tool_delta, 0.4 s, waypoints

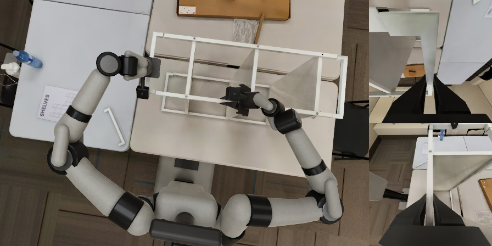R 142 800 150, -73 67 10, 13 0 99, 15. L -134 798 282, 4 94 34, -99 -1 13, 14. Camera 1309, 0 100 9, 100 0 0

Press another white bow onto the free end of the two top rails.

R504494506503502500485 L504480497506501502486
